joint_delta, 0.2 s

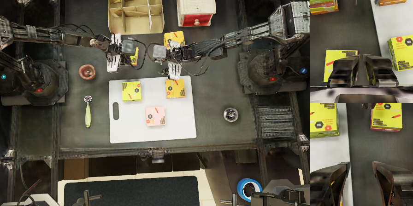R joints -4 7 35 -7 13 8, 30 -28 66, 6 58 -81, 100 -8 2, 40. L joints 15 -4 45 -36 20 54, 58 99 67, -7 -54 -84, -99 14 -1, 4. Camera -312 13 1002, 20 -1 -98, -5 -100 0

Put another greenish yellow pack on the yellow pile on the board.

R450574405568506424499 L628460546442578659499
